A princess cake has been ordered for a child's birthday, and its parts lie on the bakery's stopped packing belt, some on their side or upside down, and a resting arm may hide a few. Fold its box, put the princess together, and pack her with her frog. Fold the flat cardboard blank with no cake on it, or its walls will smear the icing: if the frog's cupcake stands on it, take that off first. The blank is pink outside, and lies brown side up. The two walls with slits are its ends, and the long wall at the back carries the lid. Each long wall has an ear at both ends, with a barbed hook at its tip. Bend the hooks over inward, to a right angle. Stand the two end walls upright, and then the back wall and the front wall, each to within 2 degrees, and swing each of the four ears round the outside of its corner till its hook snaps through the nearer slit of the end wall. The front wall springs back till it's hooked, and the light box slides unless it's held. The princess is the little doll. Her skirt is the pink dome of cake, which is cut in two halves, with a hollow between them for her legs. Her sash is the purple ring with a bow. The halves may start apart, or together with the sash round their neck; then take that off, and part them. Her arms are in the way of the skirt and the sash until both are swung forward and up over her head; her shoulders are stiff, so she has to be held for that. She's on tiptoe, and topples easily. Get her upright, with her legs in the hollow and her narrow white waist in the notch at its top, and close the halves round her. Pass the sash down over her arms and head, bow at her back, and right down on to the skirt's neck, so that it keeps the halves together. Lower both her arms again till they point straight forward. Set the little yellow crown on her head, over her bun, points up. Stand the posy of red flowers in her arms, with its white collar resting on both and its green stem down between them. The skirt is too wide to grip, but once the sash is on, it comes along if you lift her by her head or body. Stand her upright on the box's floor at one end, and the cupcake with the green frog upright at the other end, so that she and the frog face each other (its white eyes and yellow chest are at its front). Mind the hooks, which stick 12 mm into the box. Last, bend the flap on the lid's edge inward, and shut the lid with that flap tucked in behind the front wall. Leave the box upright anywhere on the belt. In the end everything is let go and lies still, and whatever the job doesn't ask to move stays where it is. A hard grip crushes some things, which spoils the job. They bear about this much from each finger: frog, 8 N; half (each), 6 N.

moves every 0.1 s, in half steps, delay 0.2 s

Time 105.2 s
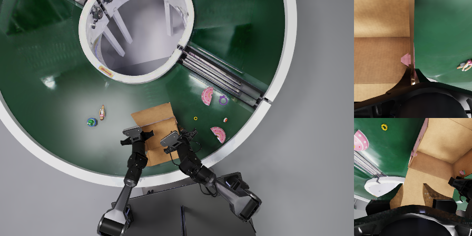C587 R500748250478582552421516440037 L454775251479574564404497471005

R489516438496470490500
R488518431497468487500
R487520424497464487500
R487520437495470488500
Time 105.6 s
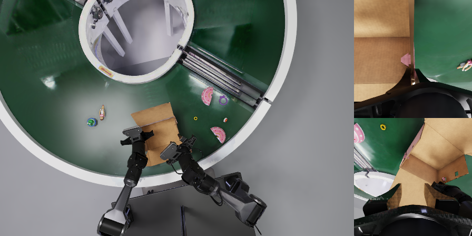C587 R500746240473583549434521428042 L454775251479574564404497471005

R489530433495466488505
R488538425495464486505
R489538438495470488500
R487554445497468487500
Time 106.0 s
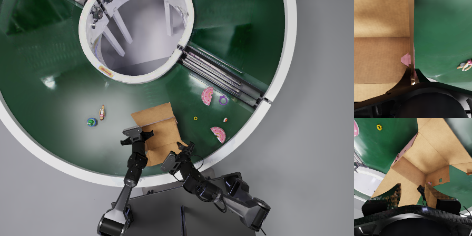C587 R500746230471585544449525418046 L454775251479574564404497471005

R488570447497464484500
R486564457495470488500
R481572466496466490506
R482584473496464490506
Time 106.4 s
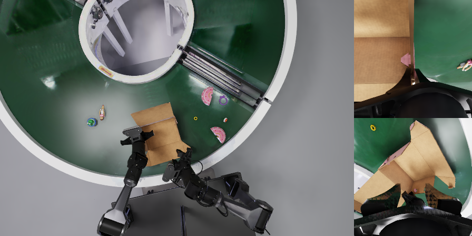C587 R501752221471587539467529410047 L454775251479574564404497471005

R483572478496470490500
R484580479495468488500
R484592479495464488500
R484584482495470488500
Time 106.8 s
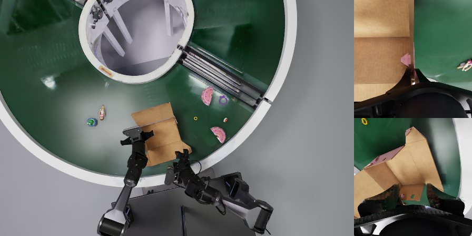C587 R500760218469589535485532406052 L454775251479574564404497471005

R487590485494470487505
R488592486494470487505
R491578487494476490500
R492578488494478490500
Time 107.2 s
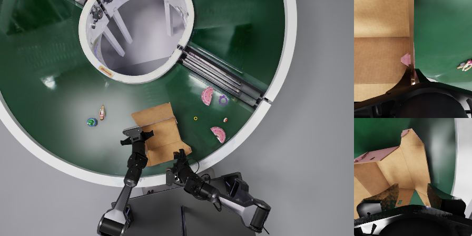C587 R499769216469590530504533406055 L454775251479574564404497471005

R492572491494482490500
R493568492493484492500
R495564494492490494500
R496558495492496497500
